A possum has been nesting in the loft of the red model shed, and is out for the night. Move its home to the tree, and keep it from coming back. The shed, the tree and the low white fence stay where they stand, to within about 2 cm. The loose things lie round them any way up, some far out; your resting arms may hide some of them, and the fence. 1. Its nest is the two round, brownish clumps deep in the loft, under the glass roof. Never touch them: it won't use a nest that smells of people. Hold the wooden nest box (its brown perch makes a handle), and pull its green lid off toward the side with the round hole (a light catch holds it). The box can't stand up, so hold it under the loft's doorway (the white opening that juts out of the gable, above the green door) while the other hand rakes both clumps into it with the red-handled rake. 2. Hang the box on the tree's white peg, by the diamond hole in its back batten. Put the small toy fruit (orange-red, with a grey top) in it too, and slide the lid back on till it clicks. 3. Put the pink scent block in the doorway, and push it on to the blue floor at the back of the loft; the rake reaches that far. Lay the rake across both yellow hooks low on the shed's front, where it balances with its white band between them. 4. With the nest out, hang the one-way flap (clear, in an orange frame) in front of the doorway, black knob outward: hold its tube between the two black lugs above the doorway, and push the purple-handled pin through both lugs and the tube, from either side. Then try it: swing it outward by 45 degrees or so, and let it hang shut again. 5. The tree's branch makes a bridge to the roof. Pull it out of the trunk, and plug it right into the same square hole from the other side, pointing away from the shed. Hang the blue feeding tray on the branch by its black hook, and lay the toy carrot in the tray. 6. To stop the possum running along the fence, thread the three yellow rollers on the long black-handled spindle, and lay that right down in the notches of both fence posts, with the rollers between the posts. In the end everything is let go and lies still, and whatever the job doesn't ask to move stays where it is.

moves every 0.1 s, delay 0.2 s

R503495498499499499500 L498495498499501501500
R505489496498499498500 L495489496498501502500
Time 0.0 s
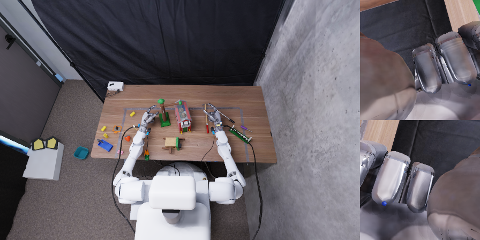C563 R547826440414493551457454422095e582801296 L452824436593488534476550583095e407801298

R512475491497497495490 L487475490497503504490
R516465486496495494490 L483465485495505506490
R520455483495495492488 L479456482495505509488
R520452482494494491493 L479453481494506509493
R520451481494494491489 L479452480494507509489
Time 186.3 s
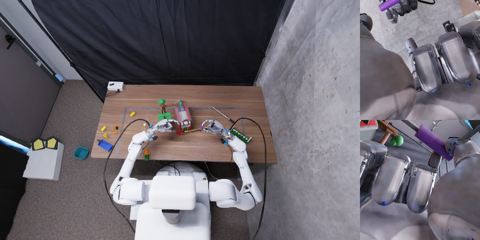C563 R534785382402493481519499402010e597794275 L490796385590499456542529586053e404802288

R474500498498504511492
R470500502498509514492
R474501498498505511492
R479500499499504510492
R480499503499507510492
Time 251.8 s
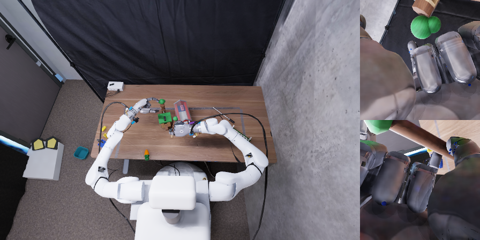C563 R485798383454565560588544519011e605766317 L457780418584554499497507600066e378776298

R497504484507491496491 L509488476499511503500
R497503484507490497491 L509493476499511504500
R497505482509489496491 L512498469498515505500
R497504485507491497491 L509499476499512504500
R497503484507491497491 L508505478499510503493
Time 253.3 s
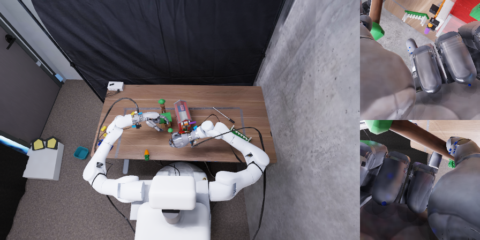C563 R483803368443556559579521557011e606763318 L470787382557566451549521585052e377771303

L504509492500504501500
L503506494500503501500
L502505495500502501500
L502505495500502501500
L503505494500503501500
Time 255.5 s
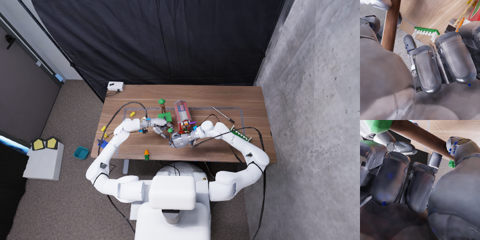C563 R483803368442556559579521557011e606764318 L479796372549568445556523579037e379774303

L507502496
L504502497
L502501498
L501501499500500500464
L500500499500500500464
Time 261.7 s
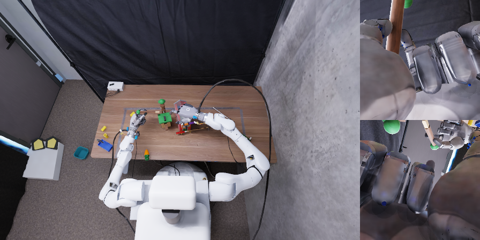C563 R488776396444581516552550431058e606768314 L434796418589466531488547587012e393796279

R490507531484510504505 L500506514495493494491
R488508532484509504500 L513500512499497498491
R488509533484509504500 L513497507
R488510534484509504500 L505498503
R492506522490506503500
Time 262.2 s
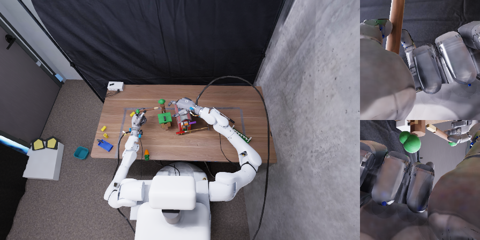C563 R484779411438579503535530411064e598773321 L433800425580461546481556581012e398800279

R492506521491505502505
R491508523490505502505
R491508524490505502500
R495505514494503502500
R495503511495503501500
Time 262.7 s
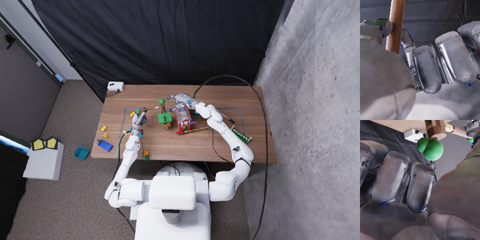C563 R479783424434575495523514404068e589775328 L433800425580461546481556581012e399800280

R495504511495503501500
R494504511495502501500
R496504510495502501500
R497503508496502501500
R497502507497501501500
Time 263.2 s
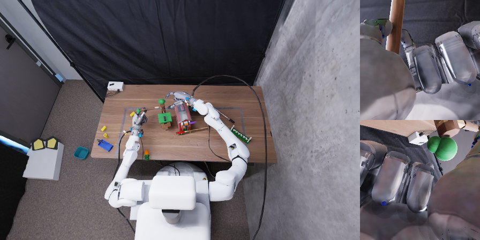C563 R477785430432573491518505402068e584775332 L433800425580461546481556581012e399800280

R497503506497501501500
R497503507497502501500
R497503505497501500500
R497502503
hold
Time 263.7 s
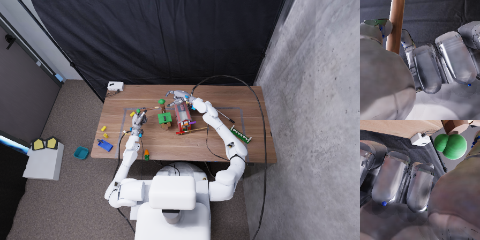C563 R476786434431571490515500401069e581775334 L433800425580461546481556581012e399800280

hold
hold
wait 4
R497500500500500500494
R495501500500500501494
R488503500500500501493
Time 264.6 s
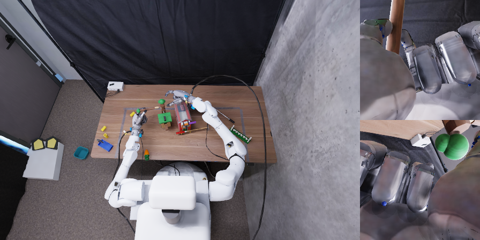C563 R476786434431571489515499401068e580774335 L433800425580461546481556581012e399800280

R485505501
R487505500
R491503502
R492502503
R492502501
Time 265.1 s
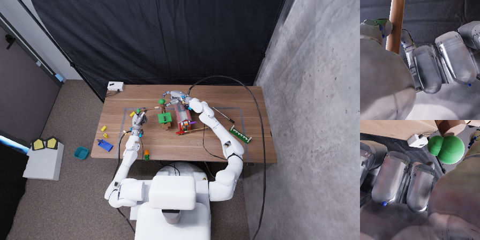C563 R470788434430571488516499401060e577775336 L433800425580461546481556581012e399800280

R493502501
R496501501
R496501501
R495501502
R493502502
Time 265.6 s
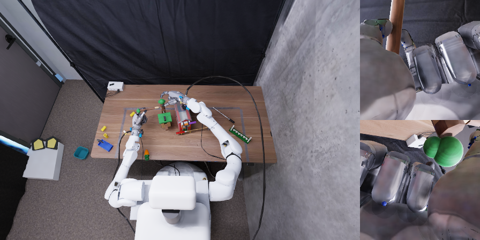C563 R467789434430571488516499401060e574775337 L433800425580461546481556581012e399800280

R496501501
hold
R501500501500501500460
R501500501500501500460
R501500501500500500466
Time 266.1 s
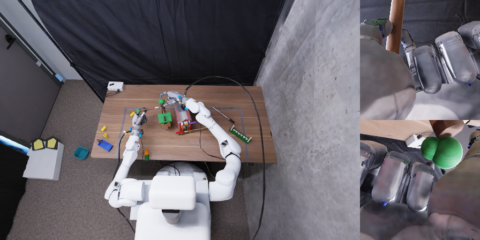C563 R465789435430571488515499401048e573775338 L433800425580461546481556581012e399800280

R501500501501500500466
R501500501501500500466
hold
hold
hold
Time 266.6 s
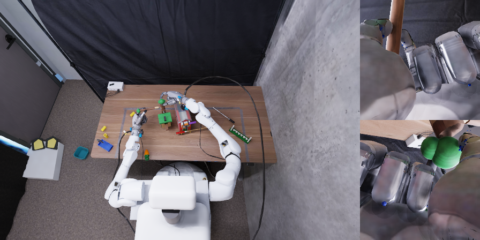C563 R464789435430571488516499401037e573775338 L433800425580461546481556581012e399800280

hold
L501500500
L502500500
L504500499499498500491
L505500499499497500491
L507500498500498499491
L507501498500498499491
L506501499
L506500499
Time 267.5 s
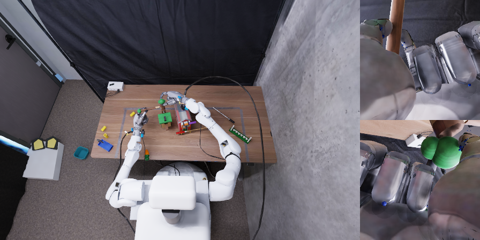C563 R464789435430571488516499401037e573776338 L435800425578461548479556580012e400801279

L505500500
L506500501
L506499501
L506499501
L503500501
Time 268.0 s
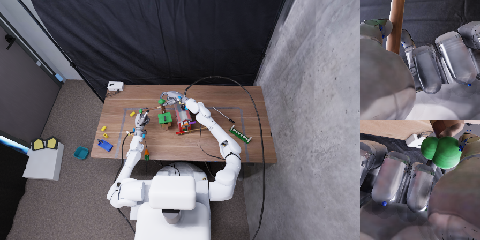C563 R464789435430571488516499401037e573776338 L438800425578461549478557580012e402802279

L502500501
hold
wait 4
L501500500499499500491
L503500500498499500491
L505500500498500500491
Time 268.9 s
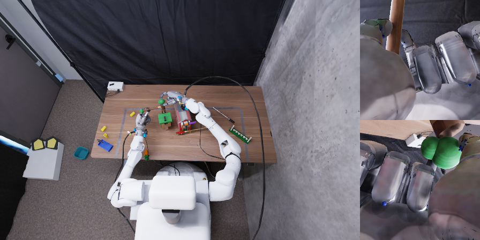C563 R465789435430571489516499401037e573776338 L439800425578461549478557579012e402802280

L505500501
L505500501
L506500501502500500491
L507501501504500501491
L506501501
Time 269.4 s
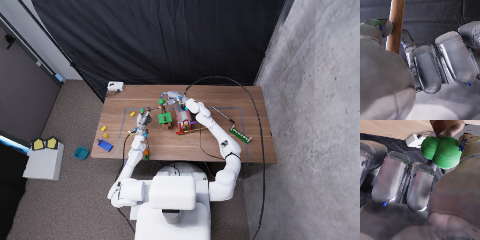C563 R465789435430571489516499401037e573776338 L441800426578462550478558579012e403803280

L506501501
L507501501499500500491
L507500501498500499491
L505500501
L503500500
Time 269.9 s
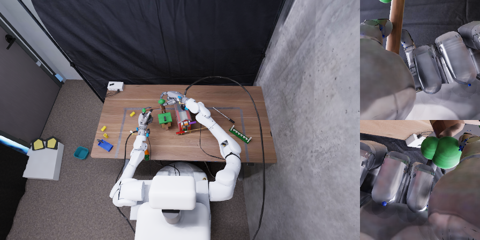C563 R465789435430571489516499401037e573776338 L444800426578461549477556580012e405804281

L503501500
L503501500
L503501500
L503501500
L502501500
L502501500
L502501499
L502501499
L502501499
L502501499
L502501499
L500501499
L499500499
R499500500499500500523 L499500499500501500525
R499500500499500500523 L499500499500501501525
R499500500500500500518 L499500499500500501516
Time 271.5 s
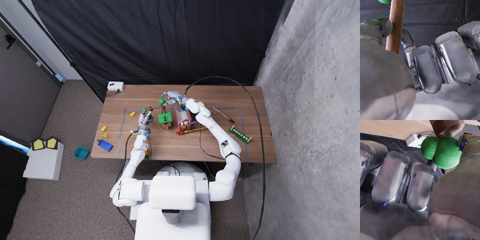C563 R465789435430571489516499401037e573775338 L444800427577461550478557579013e405804281

R496500495 L495499500
R496501495 L495499500
R497502496 L495499500
R498501498 L496499500
R503498498 L496502496
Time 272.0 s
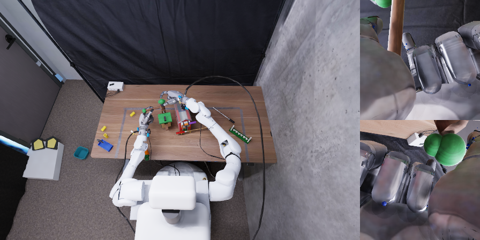C563 R465789436430571489515500401054e573775338 L445800426578461549478557579031e405804281

R507495498 L495506492
R519490499500501500511 L492514483500500500512
R528486499500501499511 L488520475500500500512
R520490501500501499506 L491517482499499500506
R522495501499502498500 L492516485499499502507
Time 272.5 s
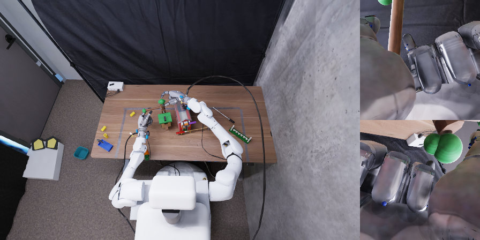C563 R469787434430571488515499401062e576775337 L442802422578461549478556580039e404803278

R530500498498504496500 L493512483501500504507
R531500500499505495500 L493513484501501504500
R529504498499505494500 L495512487501501506500
R531508497499505493500 L496509490501501508500
R536510499498507492500 L496507491501501509500
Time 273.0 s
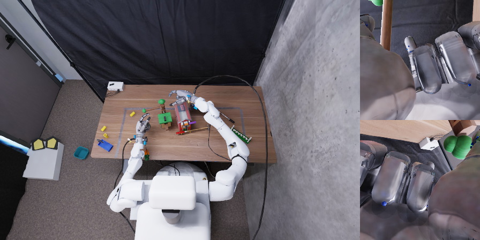C563 R482786434434575491510496401065e584773333 L439809414580464548475554581048e403802271

R523506499499505495500 L497505494501501506500
R522506498499504495500 L497504495502501507500
R529509498498505493500 L498505494502501511500
R537511499498507492500 L498505494502502512500
R524506499499505495500 L498503496501501508500
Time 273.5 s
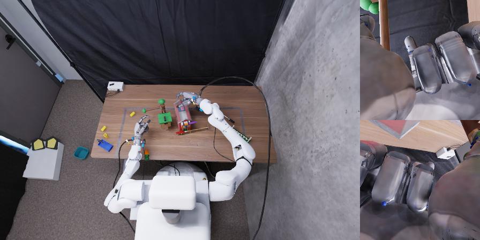C563 R496790433442581494500492400065e592771329 L438812410585475546470547583048e400801270

R523508498499505494500 L498503496502501508500
R529510498498506493500 L499504494502501510500
R536512498498507492500 L497505494502502512500
R524508498498504494500 L497503495501501508500
R523508498498504494500 L497502496502501508500
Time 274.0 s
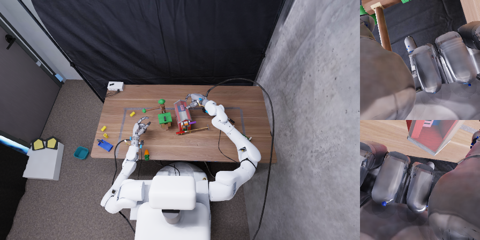C563 R512795432452588497488490401065e598768325 L438813407590489543464538585048e396798269

R528510498498506493500 L500504494502502511500
R535512499498507492500 L498504494502502512500
R522508499499504495500 L497502496502501507500
R522510499499504495495 L498502496502501507500
R528513498498506493495 L499504494502501511500
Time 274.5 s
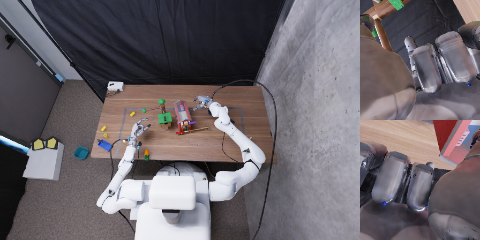C563 R525800431462592497477488403065e602765322 L437815405592503540461529588048e392795269

R535517498497507492500 L498504494502501512500
R521510498499504495500 L499502496501501508500
R522510499499504495500 L498503496502501508500
R527514498498505493500 L499503494503502510500
R534518498498507492500 L498504494502502512500
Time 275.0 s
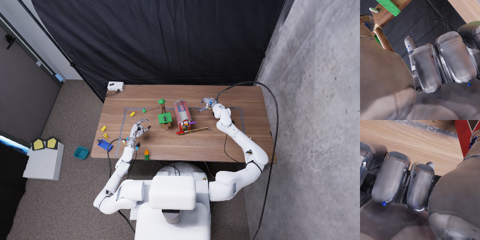C563 R538806430471596498468488406062e605763320 L437816402591517538459519589048e388792268

R522511499499505495500 L498503496501501508500
R521512498498504495500 L498501496502501508500
R527516498498505493500 L499503494502501510500
R534519499498507492500 L498503494502501512500
R522513499498505495500 L499503495501501508500
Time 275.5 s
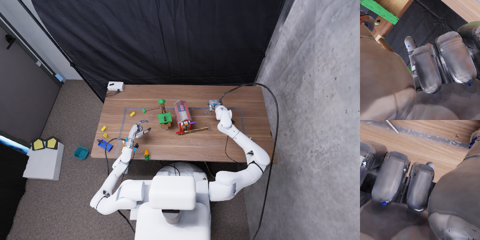C563 R550813429482598497459489410062e606762318 L437818400588530537459508591048e385789267

R521514498498504496495 L499502495502501508500
R527516499499505494495 L499504494502502510500
R534520499498507492500 L498504494502502511500
R521515498498504495500 L498502496502501508500
R520515498498504495500 L499502496502501508500
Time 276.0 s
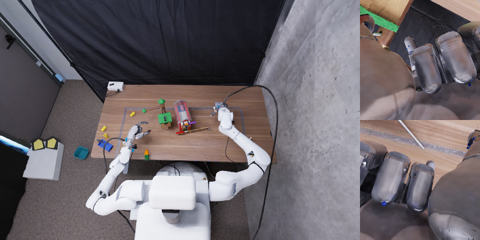C563 R564821429492600495449492414057e607762318 L436820397582544536461497592048e382785266

R526517500499505494500 L499504495502502510500
R532523498498507493500 L499503494503502512500
R520516499498504495500 L498502496502501508500
R519517498498504496500 L499502495502501507505
R525518500499505494500 L499504494503501510505
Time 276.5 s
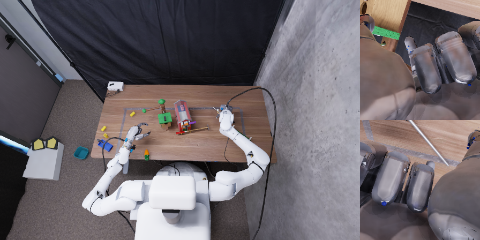C563 R576829428502600493441495419057e606763318 L436821395575556536465487593048e379781265

R531521499498506493500 L499504493504502512500
R519516498498504496500 L499503495502501507500
R520515499498504495495 L498503495502501507500
R526517500499505494495 L498504494503502510500
R530522498498507493500 L498503493504502511500
